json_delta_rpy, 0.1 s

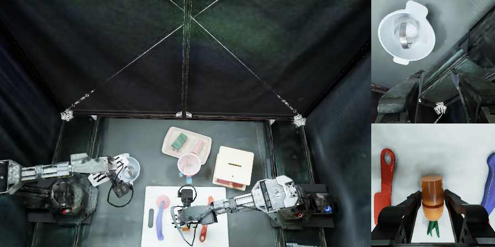R -86 -19 35, 1 1 -100, -1 100 1, 36. L 94 291 163, 16 14 -98, -63 77 1, 35. Camera -209 7 1225, 44 -1 -90, 2 -100 2

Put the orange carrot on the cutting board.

{"right": {"grip": 0.51}, "left": {"grip": 0.58}}
